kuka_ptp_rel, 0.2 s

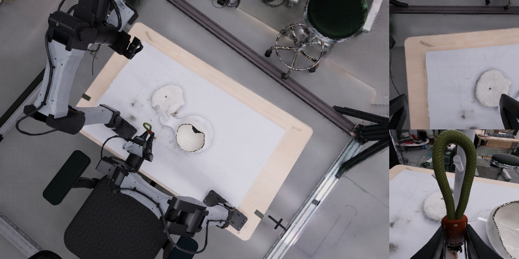R joints 103 121 94 -59 72 81, 61 125 161, 92 24 -30, 28 -96 9, 22. L joints 12 77 98 -84 6 10, 275 351 307, 47 -1 -88, 0 -100 1, 98. Camera 115 -56 1008, 8 7 -99, 62 -79 0

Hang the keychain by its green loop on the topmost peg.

R: PTP_REL {A1 -0.51, A2 -0.44, A3 -0.84, A4 1.87, A5 -0.05, A6 -1.61}
R: GRIP(11.4)
